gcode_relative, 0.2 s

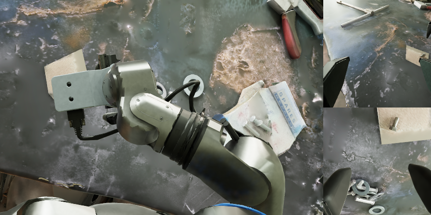R 210 104 59, 5 -3 -100, 89 45 3, 67. L 162 341 136, 83 -48 -28, -49 -87 4, 82. Camera 72 245 705, 21 -34 -92, 27 -88 39

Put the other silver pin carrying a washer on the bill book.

T1 G91 G1 X-3.7 Y-18.0 Z0.6 A-0.9 B-0.8 C7.4 S67.7
T2 G91 G1 X0.0 Y0.0 Z0.0 A0.0 B0.0 C0.0 S81.8
